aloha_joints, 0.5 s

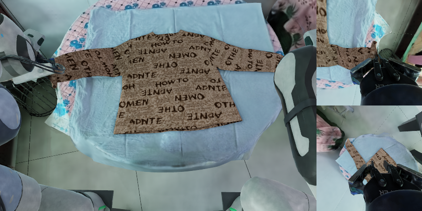R joints -25 -52 11 -156 16 121 -78, 355 -369 340, 30 -1 -95, -78 57 -25, 42. L joints -10 4 30 -133 -3 147 2, 519 507 165, 14 6 -99, -36 93 1, 9. Camera -5 -4 933, 44 4 -90, 2 -100 -4
[-0.169, 0.076, 0.532, -2.321, -0.058, 2.557, 0.034, 0.10, -0.428, -0.914, 0.193, -2.729, 0.282, 2.116, -1.363, 0.47]

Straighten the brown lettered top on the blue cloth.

[-0.079, 0.302, 0.490, -2.196, -0.261, 2.572, 0.213, 0.00, -0.428, -0.914, 0.193, -2.729, 0.282, 2.116, -1.363, 0.48]
